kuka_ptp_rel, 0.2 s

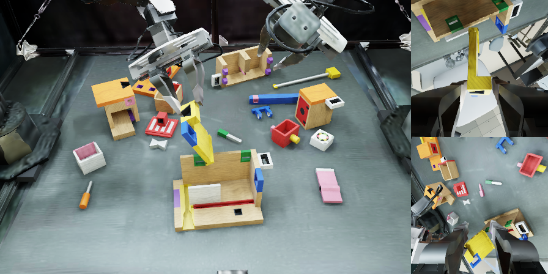R joints 9 -17 21 -16 57 -44, -10 -92 243, 16 50 -85, -46 -73 -51, 29. L joints 12 3 20 -55 62 -46, -82 52 199, -67 -37 -64, 5 -89 46, 28. Camera -562 8 586, 72 3 -70, 1 -100 -3

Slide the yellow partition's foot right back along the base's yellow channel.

R: PTP_REL {A1 0.43, A2 -1.04, A3 0.58, A4 0.05, A5 1.97, A6 2.73}
R: GRIP(29.5)
L: PTP_REL {A1 -2.85, A2 0.98, A3 -0.91, A4 0.99, A5 -0.28, A6 -4.73}
L: GRIP(0.0)
